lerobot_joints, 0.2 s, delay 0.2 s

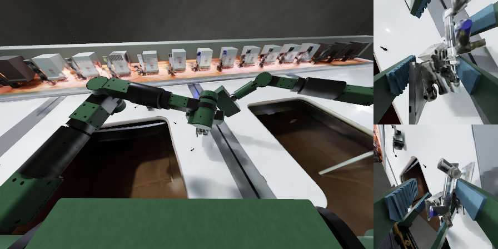R joints 10 57 -10 -90 121 48 55, 588 -115 902, 12 67 -73, -11 -72 -68, 59. L joints -14 106 1 -89 -73 87 -95, 540 -90 881, 51 -10 -86, -19 -98 0, 61. Torso joints 547. Base. Head 0 46. Camera 138 -1 1283, 69 0 -72, 0 -100 0
{"right_j1.pos": 10.1, "right_j2.pos": 56.6, "right_j3.pos": -10.2, "right_j4.pos": -89.7, "right_j5.pos": 121.3, "right_j6.pos": 47.8, "right_j7.pos": 54.6, "right_grip.pos": 68, "left_j1.pos": -14.5, "left_j2.pos": 105.7, "left_j3.pos": 1.4, "left_j4.pos": -88.8, "left_j5.pos": -73.0, "left_j6.pos": 87.2, "left_j7.pos": -95.1, "left_grip.pos": 71, "t1.pos": 546.8, "forward.pos": 0.0, "left.pos": 0.0, "turn_left.pos": 0.0, "pan.pos": 0.0, "tilt.pos": 45.8}

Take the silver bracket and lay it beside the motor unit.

{"right_j1.pos": 12.5, "right_j2.pos": 53.2, "right_j3.pos": -9.2, "right_j4.pos": -90.7, "right_j5.pos": 123.3, "right_j6.pos": 51.3, "right_j7.pos": 53.8, "right_grip.pos": 68, "left_j1.pos": -14.5, "left_j2.pos": 105.7, "left_j3.pos": 1.4, "left_j4.pos": -88.8, "left_j5.pos": -73.0, "left_j6.pos": 87.2, "left_j7.pos": -95.1, "left_grip.pos": 23, "t1.pos": 546.8, "forward.pos": 0.0, "left.pos": 0.0, "turn_left.pos": 0.1, "pan.pos": 0.0, "tilt.pos": 45.6}
